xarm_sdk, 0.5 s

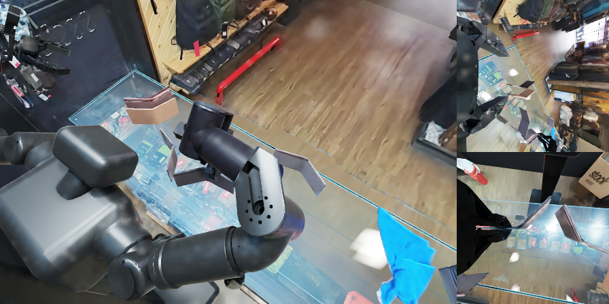R 328 -113 101, 0 0 -100, 98 21 0, 5. L 269 539 255, 68 -42 -60, -51 -86 2, 103. Camera 48 -411 890, 40 35 -84, 66 -75 0
right.set_servo_cartesian([327.6, -112.5, 101.1, 180.0, 0.0, 102.0])
right.set_gripper_position(42)
left.set_servo_cartesian([269.1, 539.2, 255.4, 178.4, -53.2, -29.5])
left.set_gripper_position(850)

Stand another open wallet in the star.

right.set_servo_cartesian([318.8, -88.0, 95.7, 180.0, 0.0, 106.1])
right.set_gripper_position(0)
